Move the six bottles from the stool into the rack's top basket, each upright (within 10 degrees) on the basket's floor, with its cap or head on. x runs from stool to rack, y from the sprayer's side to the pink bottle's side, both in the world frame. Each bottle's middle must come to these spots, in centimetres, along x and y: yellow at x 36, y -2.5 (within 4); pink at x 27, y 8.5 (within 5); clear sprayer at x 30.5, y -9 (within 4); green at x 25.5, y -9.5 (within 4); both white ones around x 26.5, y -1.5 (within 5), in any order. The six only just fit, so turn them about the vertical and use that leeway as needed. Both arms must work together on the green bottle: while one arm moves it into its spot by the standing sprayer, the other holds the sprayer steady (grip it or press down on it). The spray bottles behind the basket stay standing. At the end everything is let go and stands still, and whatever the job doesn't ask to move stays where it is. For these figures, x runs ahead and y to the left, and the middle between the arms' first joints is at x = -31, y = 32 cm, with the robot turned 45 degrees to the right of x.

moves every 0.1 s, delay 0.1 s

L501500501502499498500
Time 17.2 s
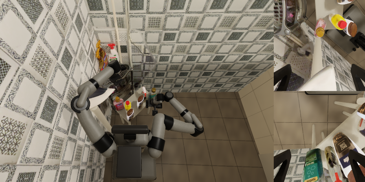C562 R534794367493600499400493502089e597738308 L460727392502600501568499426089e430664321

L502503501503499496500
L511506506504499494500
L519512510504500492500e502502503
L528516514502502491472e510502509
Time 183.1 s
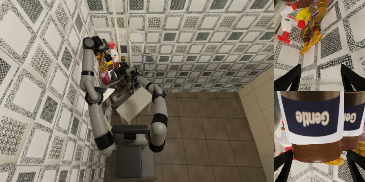C562 R454754450425525562436498423083e539716355 L435687432470586541421502438059e446665331

R545470478501502499500
R544469478501503499500
R538473480
R533476483e534484479
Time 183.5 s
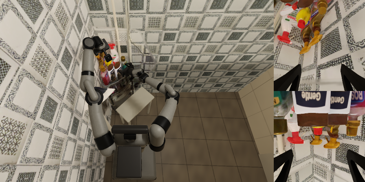C562 R470742439426526562435498424083e559705348 L435687432470586541421502438059e446665331

R520487492e520494488
R510496499
R504503502
R502503502
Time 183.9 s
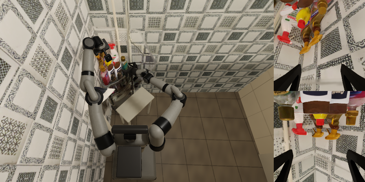C562 R474737436427525563435499424083e565702344 L435687432470586541421502438059e446665331

R502503501
R502503501
R502502501
hold
hold
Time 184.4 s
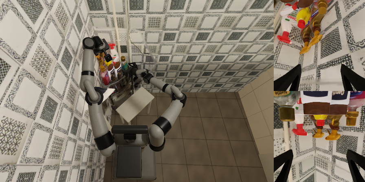C562 R475737436427525563434499425083e565702344 L435687432470586541421502438059e446665331

hold
hold
hold
hold
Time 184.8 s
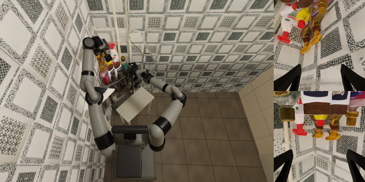C562 R475737436427525563434499425083e565702344 L435687432470586541421502438059e446665331

hold
hold
hold
hold
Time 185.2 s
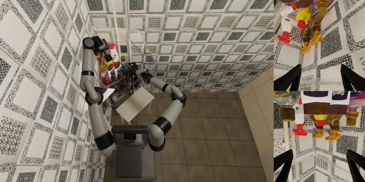C562 R475738436427525563434499425083e565702344 L435687432470586541421502438059e446665331

hold
hold
hold
hold
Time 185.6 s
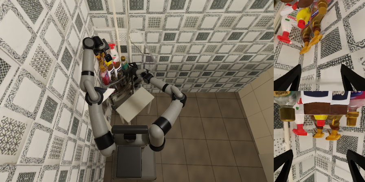C562 R475738436427525564434499425083e565702344 L435687432470586541421502438059e446665331

done
